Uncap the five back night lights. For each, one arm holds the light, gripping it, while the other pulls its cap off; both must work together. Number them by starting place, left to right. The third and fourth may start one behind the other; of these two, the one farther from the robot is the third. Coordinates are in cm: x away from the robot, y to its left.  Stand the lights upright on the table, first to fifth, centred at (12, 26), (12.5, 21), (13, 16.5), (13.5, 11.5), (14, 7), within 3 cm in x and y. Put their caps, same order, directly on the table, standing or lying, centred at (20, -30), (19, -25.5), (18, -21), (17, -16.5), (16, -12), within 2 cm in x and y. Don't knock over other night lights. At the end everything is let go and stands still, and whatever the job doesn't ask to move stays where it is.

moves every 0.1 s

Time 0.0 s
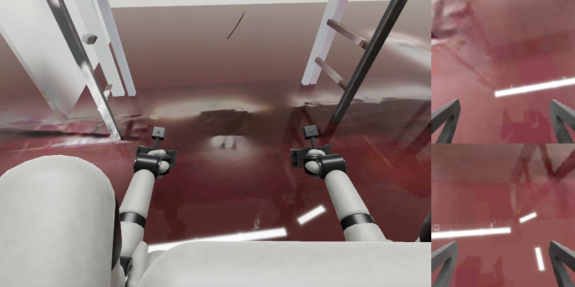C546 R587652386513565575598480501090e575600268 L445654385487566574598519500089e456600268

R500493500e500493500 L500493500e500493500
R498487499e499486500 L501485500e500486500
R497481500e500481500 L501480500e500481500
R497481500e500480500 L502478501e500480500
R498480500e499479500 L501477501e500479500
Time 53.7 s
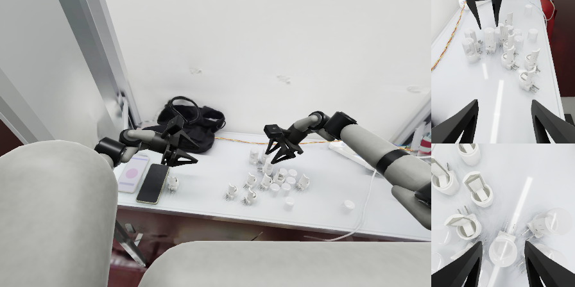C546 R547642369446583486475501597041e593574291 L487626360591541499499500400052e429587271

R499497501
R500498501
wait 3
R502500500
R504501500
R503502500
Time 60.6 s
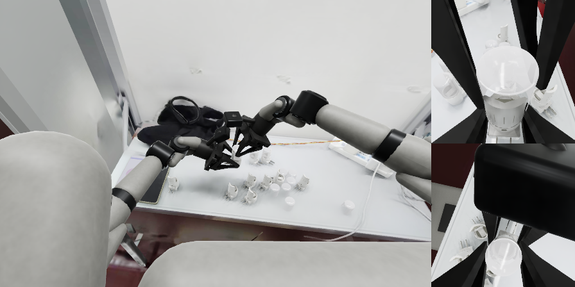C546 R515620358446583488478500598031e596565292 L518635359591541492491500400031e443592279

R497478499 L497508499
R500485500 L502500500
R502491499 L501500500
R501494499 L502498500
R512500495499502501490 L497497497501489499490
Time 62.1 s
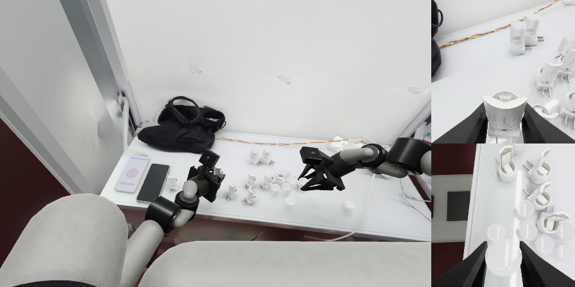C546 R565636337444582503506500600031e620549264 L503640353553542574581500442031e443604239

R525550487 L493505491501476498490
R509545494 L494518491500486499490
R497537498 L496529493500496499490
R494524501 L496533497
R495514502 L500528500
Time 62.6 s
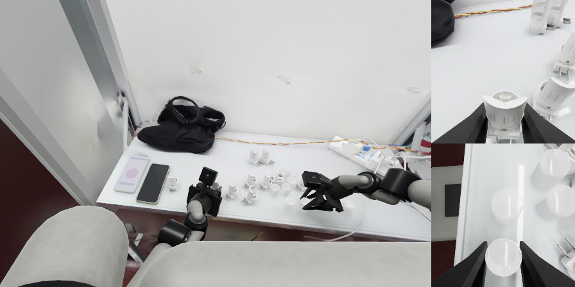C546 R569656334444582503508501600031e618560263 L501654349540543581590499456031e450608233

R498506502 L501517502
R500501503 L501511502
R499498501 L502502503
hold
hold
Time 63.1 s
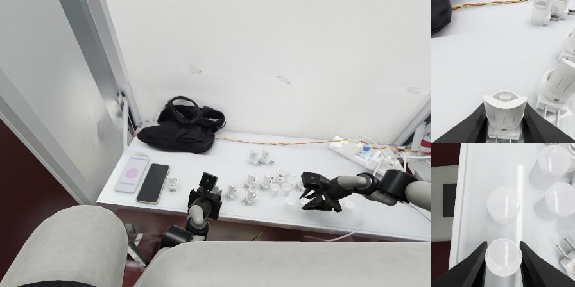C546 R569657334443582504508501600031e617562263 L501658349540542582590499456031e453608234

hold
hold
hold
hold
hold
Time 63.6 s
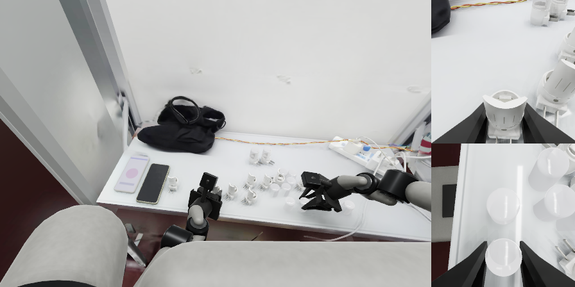C546 R569656334443582504507500600031e617562263 L501658350540542581590499456031e453608234

R500499500500500500531 L500499500500500500514
R500500500500500500531 L499499500500500500511
R500499500500500500522 L499499500500500500507
R500499500 L499497501
L499497501
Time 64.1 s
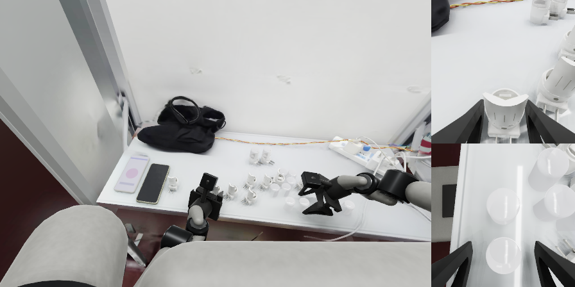C546 R569656334443582504507500600061e617562263 L501659349541542581590499456041e453608234

L500497500
L500498500
R500488500 L495489491
R500476500 L490481480
R501462501 L488468476
R503454502 L491459476
R495462519499506499495 L492455488500505499513
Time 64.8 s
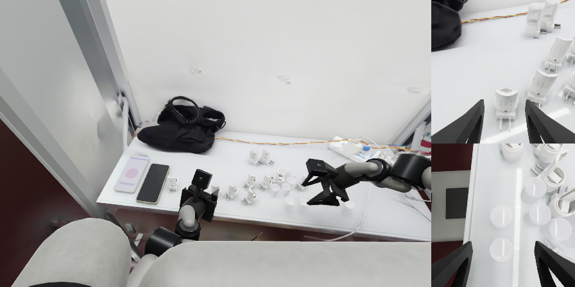C546 R568643335443582504506499600061e620552263 L497645342541542581590499455041e446604225

R487471538499512499495 L491464496500511499513
R474482551500515501500 L492481503499520501507e457477521
R470489556501516502500 L496486509500525500500e455475533
R469492559501517502500 L491488517501526501500
R470493559501517501500 L491489517501526501500
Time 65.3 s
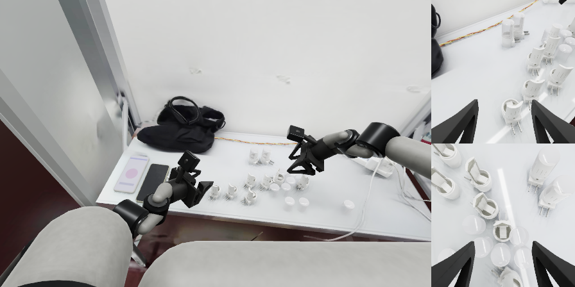C546 R558636361447583519535502593056e612562274 L493634346569542559566498425052e428594237

R468492560501517501500 L491488517501526500500
R468491560501516501500 L489487518501526500500
R475502546501512501500 L489486519501526500500
R480512533501509501500 L492486518501526500500
R490518514500505500500 L493487517501523500500
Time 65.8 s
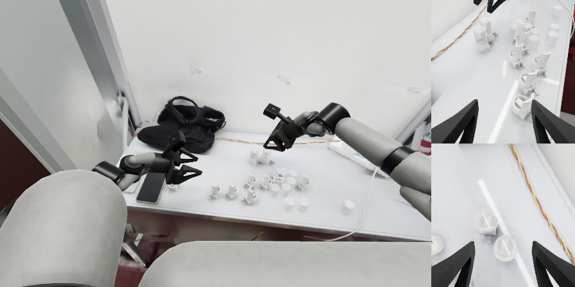C546 R546638384451581532555500584056e596573288 L487630353588542522525498403052e422587255

R497518502 L495487517501522500500
R501509500 L499491510501513499500
R501504500 L502494505502503499500
R498499501 L504498500
R499499501 L503500499
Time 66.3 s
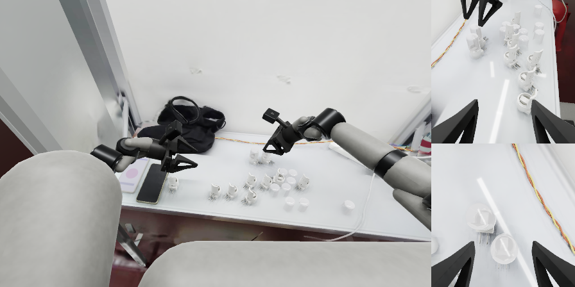C546 R547641384452582532556501583056e595574289 L486627357590542508510499400052e424585264

L503499499
L503499499
L503499500
hold
hold
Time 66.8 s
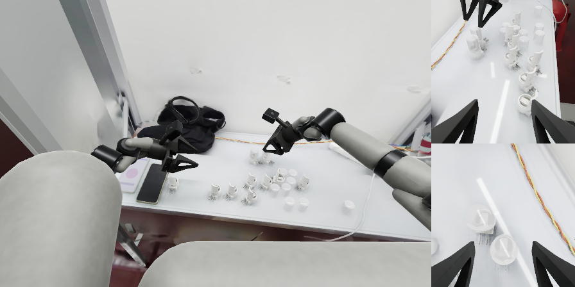C546 R547641384453582532556500583056e595574289 L487627357591541509510499400052e424586264

hold
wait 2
R500504500
R501509500
R500512500
R500513498
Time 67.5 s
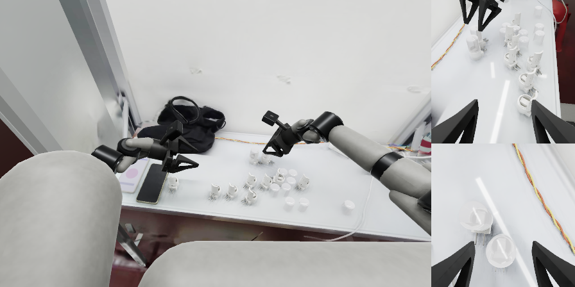C546 R547645384453582532556500583056e593575289 L487627357591541509510499400052e424586264

R499511499
R499509500
R499505500
hold
R500499500500500500467
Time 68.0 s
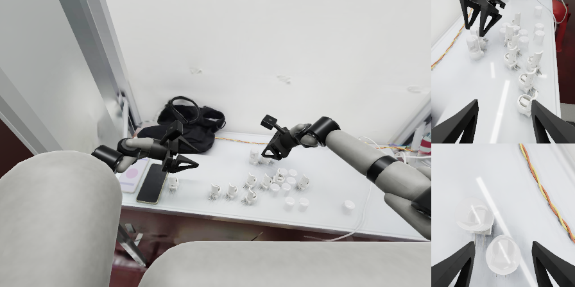C546 R547648384453582532556500583056e592577289 L487627357591541509510499400052e424586264

R501499500500500500467
R501499500500500500482
R501499500500500500493
R500499500500500500493
R501499500500500500493
R501488500
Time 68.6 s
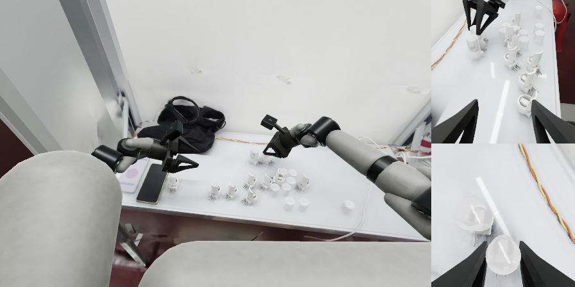C546 R547648384453582532556500583031e593576289 L487627357591541509510499400052e424586264

R500477500
R501460500
R501448500
R494448496500496500490
R487455489499491500490
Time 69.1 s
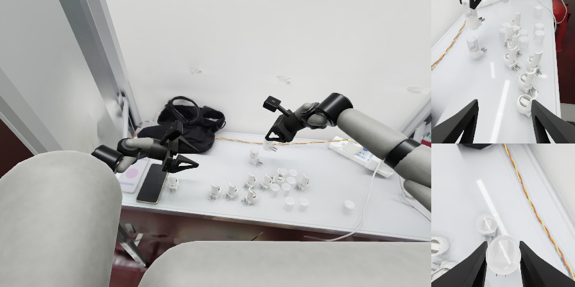C546 R545627384452582531553499585031e598570289 L487627357591541509510499400052e424586264

R474477476499483500504
R462495466499477500500
R456505461498474500490
R458502464499475499490
R459496469501475500504 L512502501
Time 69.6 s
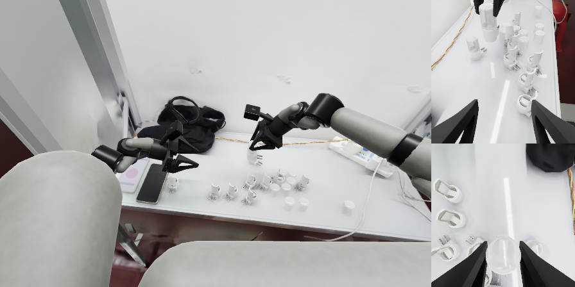C546 R527625368444582508515500599031e599565289 L487627357591541509510499401052e425586265

R458494470501475500500 L524505502
R465497474500481500490 L530505502
R473497481500486501490 L525501505
R487497491500492500504 L513499504
R496499496 L503499502
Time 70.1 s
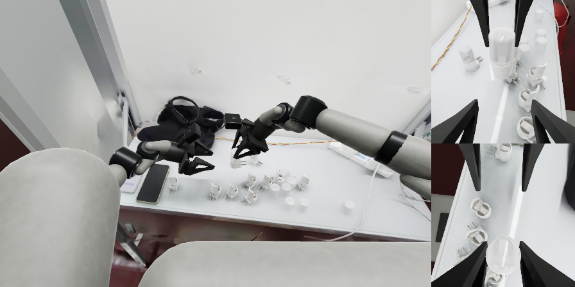C546 R514624359443582495490500599031e596564292 L499629357591540508509499400052e429589267

R498499498500499500490 L498500502
R499500498 L498500502
R499500498 L498500502
R500501498499500500504 L498500502
L498500501
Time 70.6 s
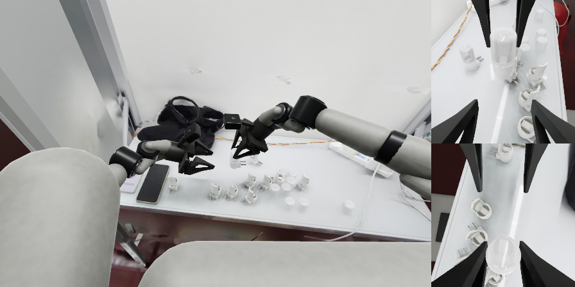C546 R514624359443582494489500599031e596564292 L499629357591541508509500400052e429589267

R500500499500500500490
hold
L509503501
R500499500500500500504 L520507502
L529509502
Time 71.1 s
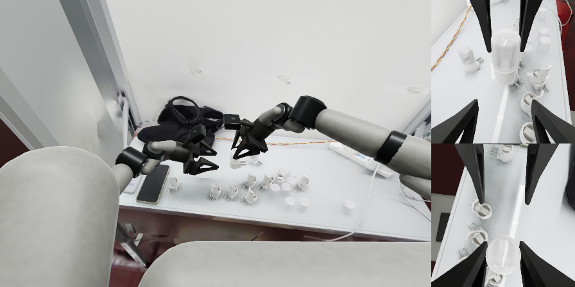C546 R514624358443582494489500599031e596564292 L502631358591541509510500400052e431590268

R500499500500500500490 L531510503
L528507504
L526504503
R500499500500500500504 L519503502
L515503501
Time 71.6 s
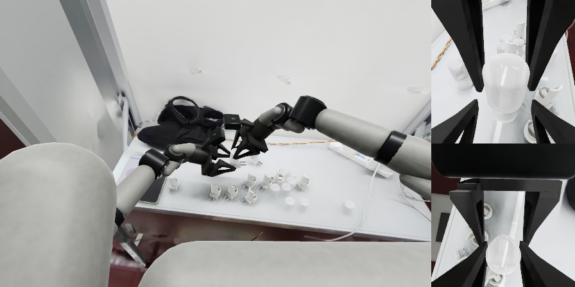C546 R514624358443582494489500599031e596564292 L516634359591541509510500400052e438594271

R500499500500500500490 L508502501
L503501500
L500501500499500500469
R500499500500500500504 L500501499499500500469
L500500499500500500483
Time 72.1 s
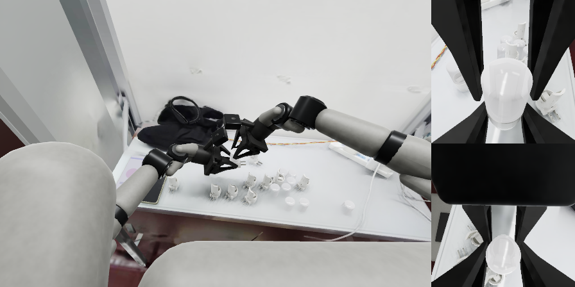C546 R514624359443582494489499599031e596564292 L517635360591541509510499400031e439594272

R500500500499500500490 L500500499500500500492
L500500499500500500492
L500500500500500500491
R500496500
R500493500 L500501500
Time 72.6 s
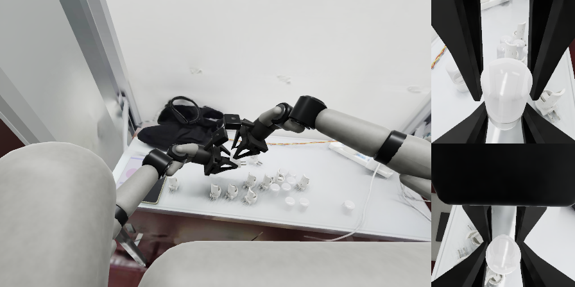C546 R514624359443582494489500599031e596564292 L517635359591541508510499400031e439594272

R500488500 L500503500
R500483500 L499505500
R497478499 L498508499
R495476497 L496511499
R494476497 L493515499498499502490
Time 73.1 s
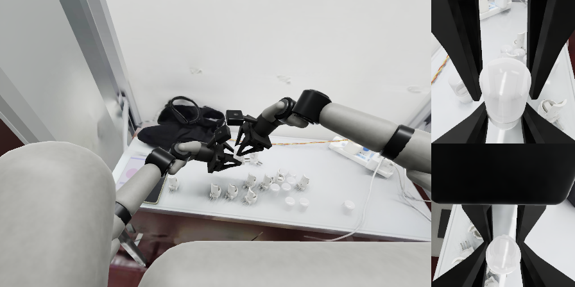C546 R517621359446584495491500600031e598561292 L520631360592537508508503400031e440595272

R492475497500498502504 L491519499497499503490
R491477497500498503500 L489522498496498504490
R489478496499497504490 L487524498495498505490
R499483492499498504490 L474525493495491505490
R513491491501500502490 L466516489496486503490
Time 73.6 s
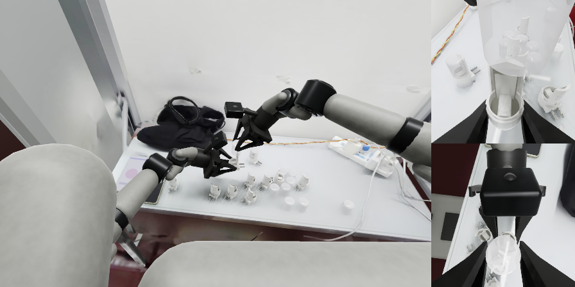C546 R515614357444582493488500599031e600558291 L515638359590541514515500401031e438595268

R542511487500505500490 L458500483499481500490
R558520483500507500490 L447500480499475500490
R564520480500507499490 L444511475498475500490
R562518479500507499490 L451519472497477500490
R562517480500507500490 L475530481498487499490
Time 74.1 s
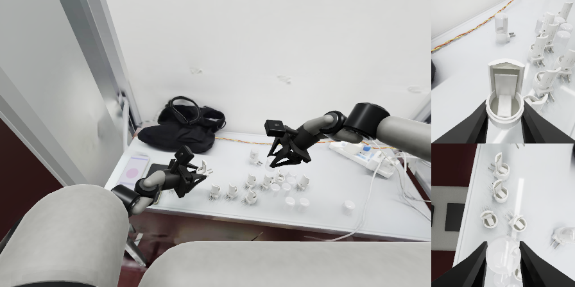C546 R543622347443582499498500600031e614552275 L489641352577542549554500416031e428594246

R562518479499507500490 L495538490499497499490
R562519479499507499490 L503537497
R562518480500507499490 L505528500
R561524482500508499504 L504516503
R559530482500509499500 L504511502
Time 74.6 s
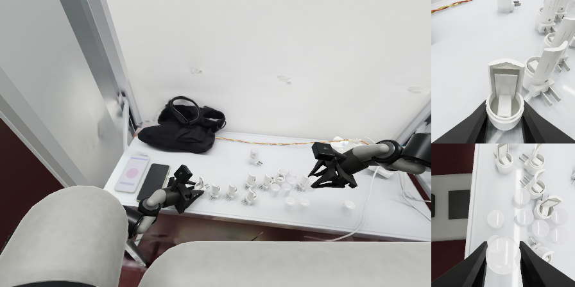C546 R572632337443582505508500600031e620542263 L488658350575542551556499417031e433599245

R539540486500506499490 L504504500
R523547491 L504499499
R506543497 L504499498
R497536500500500502504 L503499498
R496524503 L503499498
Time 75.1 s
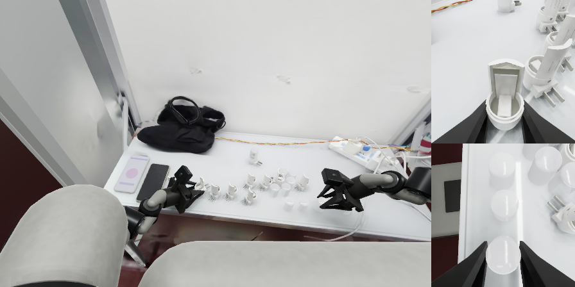C546 R581653333443582506513502599031e619553263 L488659350575542551556499417031e434599246

R498516503501500500490 L503499498
R498506502 L503499499
R500501503 L502499499
R501499503501500500504
R501499503
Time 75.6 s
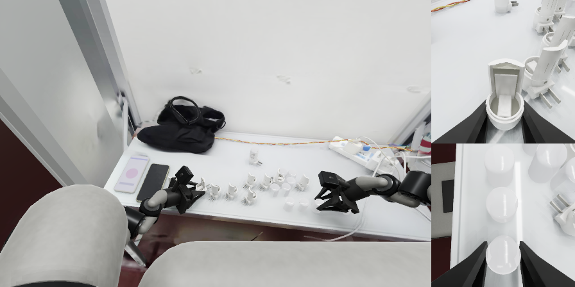C546 R581655334444582506513501599031e619556263 L489659350576541550555499416031e434599246

R500499502501500500490
hold
hold
R500499501501500500504
hold
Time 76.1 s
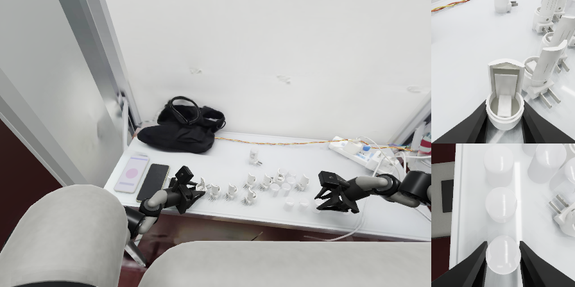C546 R581655334443582506512501599031e619556263 L489659350576541550555499416031e434599246

R500499500500500500490
hold
R500499501500500500504
R500499500500500500532 L500499500500500500514
R500499500500500500531 L500499501500500500511
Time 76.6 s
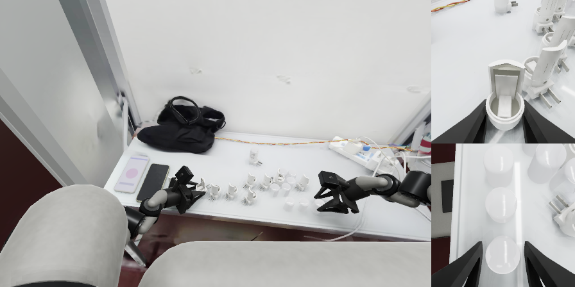C546 R581655334443582506512501599041e619556263 L489659350576541550555499416033e434599246

R500499500500500500520 L500499501500500500507
L500499500
L500499501
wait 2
R501488500 L495489497500494500500
R500476500 L490478493499488500500
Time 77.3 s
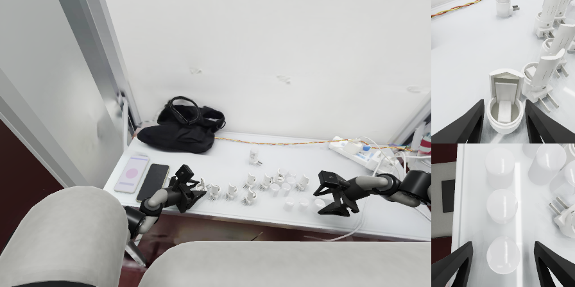C546 R580655334443582506512501599060e619556263 L489657350575541551556500417040e434599245

R502461501 L486467487499491500500
R504454501 L483464482499497501500
R490462516500505499496 L486462489499504501513
R476472531499510499500 L492464494499509500513
R458483541500511501500 L500473504499518500508
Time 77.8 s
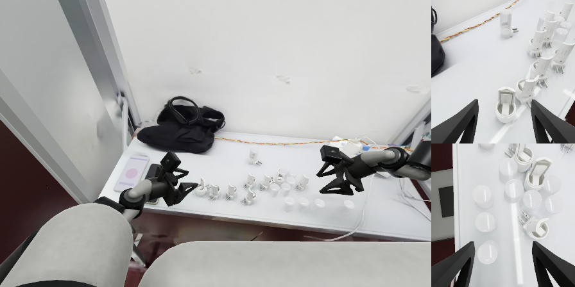C546 R578637340446584510519500598056e620543263 L483638346575541553558499419052e423590238

R451491545501511502500 L505479514500524501500
R450496546500512502500 L505480522501524501500
R452495547500512502500 L505477526502524501500
R454492550501512501500 L507479523502522500500
R454493549501512501500 L506480522502519500500
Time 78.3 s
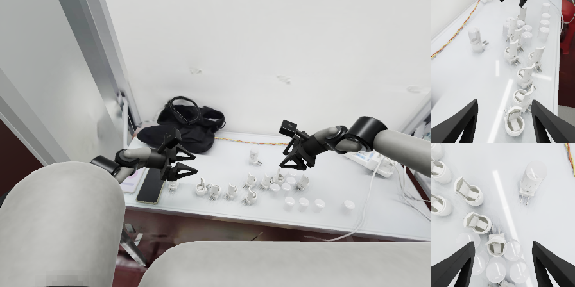C546 R553635364448583522541501591056e610561278 L486629354590542513515498401053e423586259

R453494548501512501500 L505487513502510499500
R452494547501512501500 L504493506
R463504536501509500500
R471514526501506501500
R486518511499503500500
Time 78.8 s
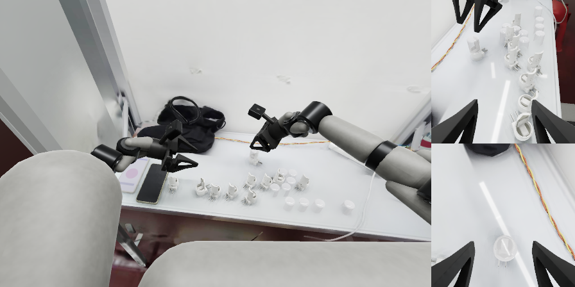C546 R534637383452582532555500584056e592572292 L486626357591541509510500400053e424585265

R497518502
R500509500
R500504499
R497500499
R497499499
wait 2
R499505499
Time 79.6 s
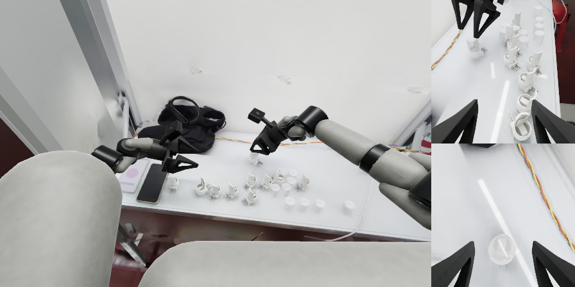C546 R536641384453582532556500583056e590573292 L487627357591541509510499400053e424586264

R499510498
R500514498
R501515498
R500512499
R499510500
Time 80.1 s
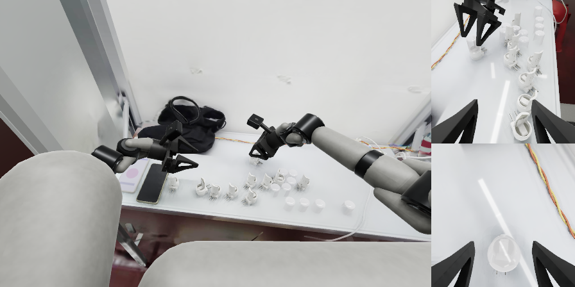C546 R535647383453582532556500583056e589576292 L487627357591541509510499400053e424586264

R499506500
R500502499
R500500500500500500467
R500500500500500500467
R500499500500500500481
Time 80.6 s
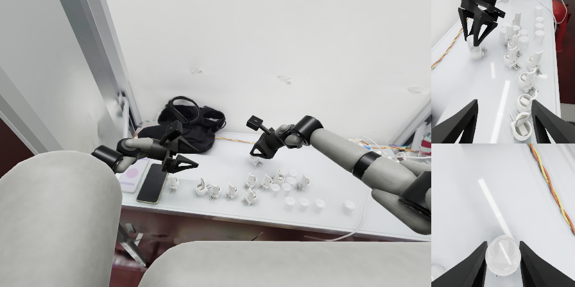C546 R535648383453582531556500583031e588576292 L487627357591541509510499400053e424586264

R500499500500500500493
R501500500500500500493
R501499500500500500493
R501487500
R501474500
R497455496
R494442492
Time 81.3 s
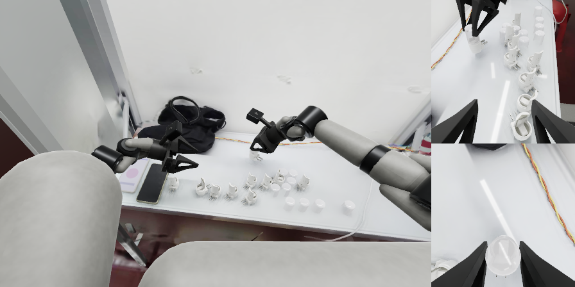C546 R533637381452582531555501583031e592573292 L487627357591541509510499400053e424586264

R488452485501491500490
R485469480501481500490
R483486473499475499490
R480493470499473499490
R475494468500472500490 L512502502
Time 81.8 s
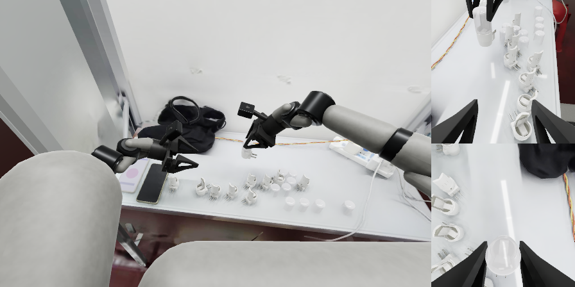C546 R523625369443582511521501598031e597563292 L487627357591541509510500400053e425586265

R473494468501472500490 L524505503500501500500
R476497471501476499490 L530504503
R479498475501480499490 L524500507
R488497487501489500490 L511499507
R494497496500496501490 L503499504
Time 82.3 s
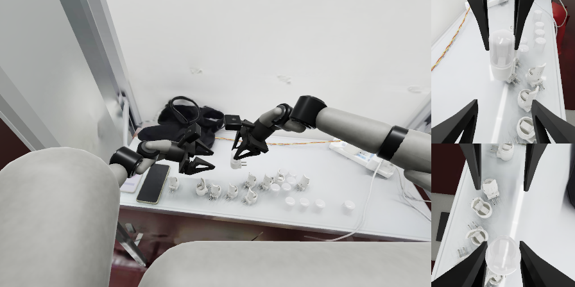C546 R515625359443582494489500599031e596561293 L499629357591540507508500400053e429589267

R499498500 L497500503
R500498499 L496500503
R499498499 L496500503
R499498499 L497499502
L498499501
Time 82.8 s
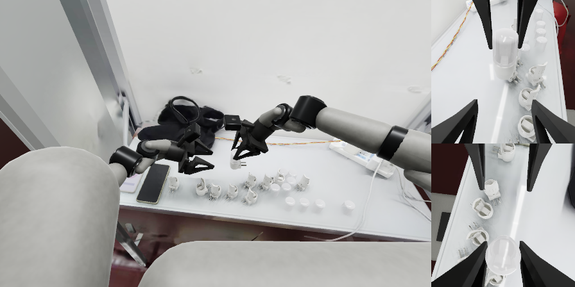C546 R514625358443582493488500599031e596561293 L498629357591541507508499400053e430589267

hold
L510503501
L520508502
L530510501
L533510501
L530507502
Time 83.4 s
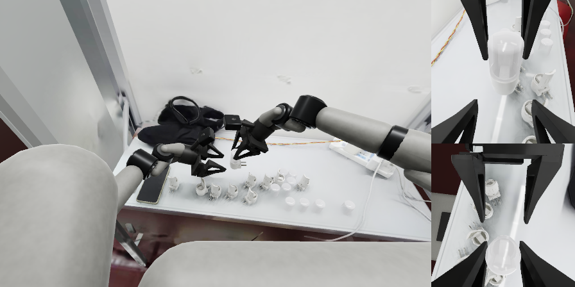C546 R514625358443582493488500599031e596561293 L509634358591541508509499400053e435592270

L527503503
L520502503
L517501502
R500499500500500500504 L509501500
L504499499
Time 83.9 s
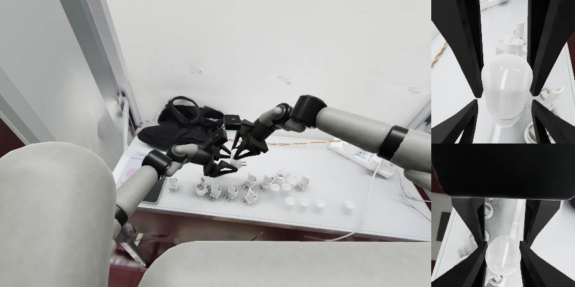C546 R514625358443582493488500599031e596561293 L517635359591541508509500400053e439594272

R501500500500500500490 L501499500500501500469
L501499500500501500469
L501499499500501500482
R500499500500500500504 L502499499500500500491
L502499499500500500491
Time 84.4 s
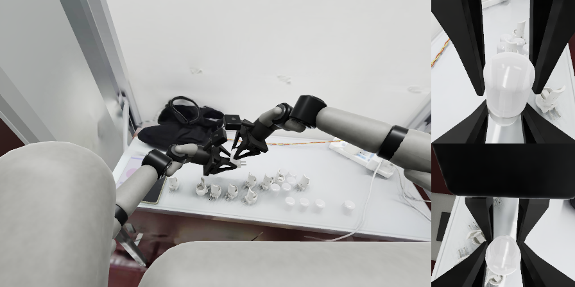C546 R514625358443582493488500599031e596561293 L517636360591541508509499400031e439594272

R500500500500500500490 L501499499500501500491
R500496500 L501500499
R500493500 L501500499
R500488500500500500504 L501502499
R498483500 L500505499
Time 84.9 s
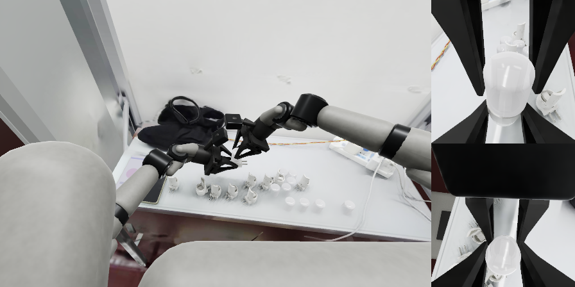C546 R515624358444583494489500599031e597560293 L518634360591540508508501400031e440594272

R497479499500499500490 L498508499
R496476499 L496511498
R495477499 L495511499
R500486501500501500504 L499505499
R501492500 L498504499
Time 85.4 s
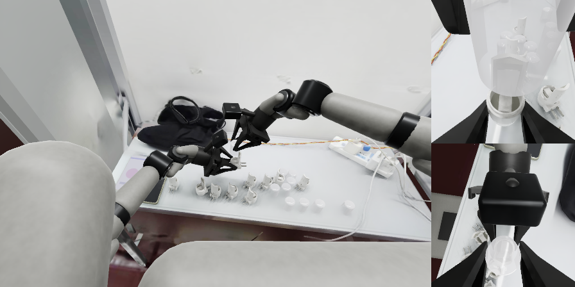C546 R513615358443582493487499599031e598556293 L517638360591541508509500400031e440595272

R502495500499501500490 L500502499
R513500497499502500490 L489501497499491500490
R524503494500503500504 L478500495499481500490
R543509490500505499500 L466502491499474500490
R555515485499506499490 L460505490499471500490
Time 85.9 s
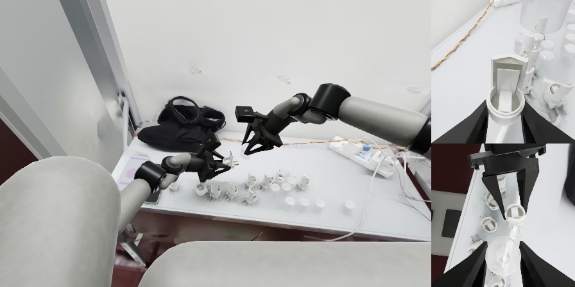C546 R524616354443582494489500599031e604553287 L508637359585541533535501406031e435596261

R562516483500507499490 L462505488498471499490
R564516483500507500504 L463505487498472499490
R563516482499507500500 L463504488498472500490
R563517482499507499490 L464503488498471499490
R561515481500506499490 L465502488499471499490
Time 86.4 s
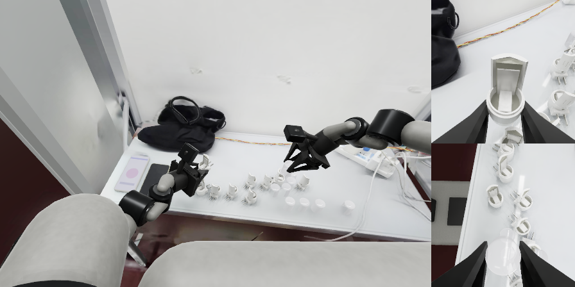C546 R554624345443582499499500600031e617544272 L489638355557541571577501437031e434599239

R562515482500507499504 L465502488499471499490
R563516482500507499500 L469505490499472498490
R565517482500507499490 L472509492499472498490e525510478
R560523483500507499490 L480525494499483499490e518507489
R556529485500508499504 L490536497500495499490
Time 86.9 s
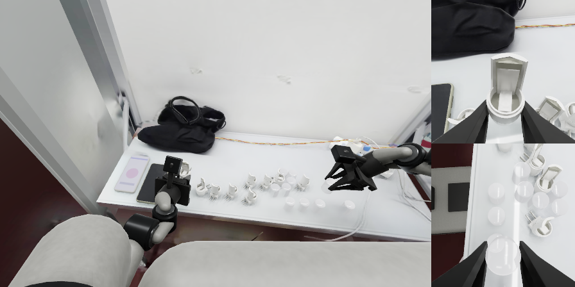C546 R584633336443582505509500600031e620539263 L475644352525541588596499473031e443604228

R537539488499505500500 L495541497
R520546492499502500490 L500533498
R504542498 L502520501
R495537499500500502504 L501513503
R496525501 L500505502
